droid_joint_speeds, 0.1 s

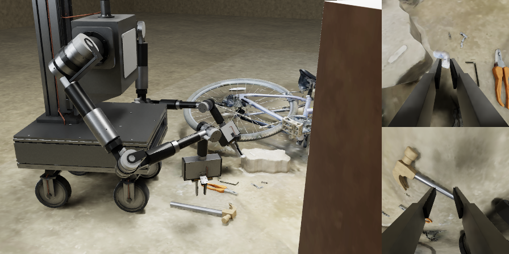R joints 131 -72 -136 -81 45 97 110, 409 -192 130, -3 10 -99, -94 -35 -1, 26. L joints -89 -96 113 -95 6 61 1, 567 238 122, 54 -22 -81, -39 -92 -1, 12. Camera 535 -1711 970, -10 93 -34, 99 11 0

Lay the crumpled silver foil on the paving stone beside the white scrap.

[0.00, 0.00, 0.00, 0.00, 0.00, 0.00, 0.00, 0.67, -0.04, 0.23, 0.21, -0.01, -0.09, -0.02, -0.28, 0.88]
